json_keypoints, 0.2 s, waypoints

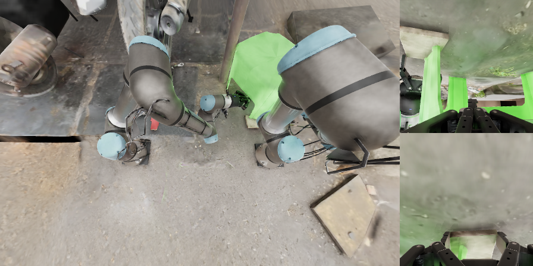R 220 -420 12, 10 59 -80, -99 11 -4, 77. L 319 -289 138, 33 -88 -35, 94 35 0, 0. Camera -119 0 770, 32 1 -95, 2 -100 -1
{"right": {"points": [208.1, -490.9, 107.6, 268.1, -424.8, 13.9, 171.5, -414.2, 9.9]}, "left": {"points": [279.8, -183.9, 180.0, 328.7, -285.7, 138.2, 309.8, -292.8, 138.2]}}

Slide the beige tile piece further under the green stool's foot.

{"right": {"points": [208.0, -486.0, 106.6, 248.3, -417.8, 12.0, 191.1, -411.6, 9.6]}, "left": {"points": [279.6, -183.9, 179.9, 328.4, -285.8, 138.3, 309.6, -292.8, 138.2]}}
